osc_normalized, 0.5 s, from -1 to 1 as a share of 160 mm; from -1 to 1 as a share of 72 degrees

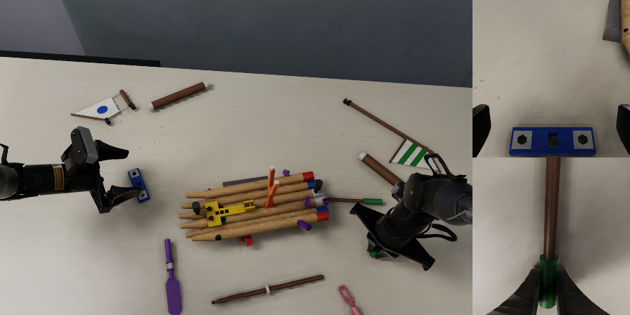R 277 -287 14, -4 2 -100, -63 -77 1, 12. L 368 239 68, 45 -74 -50, -85 -52 0, 96. Camera -8 -31 734, 55 6 -83, 10 -99 0

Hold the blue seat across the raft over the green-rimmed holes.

[0.003, -0.001, 0.000, -0.001, 0.002, -0.001, 0.44, 0.000, 0.000, 0.000, 0.000, 0.000, 0.000, -0.98]
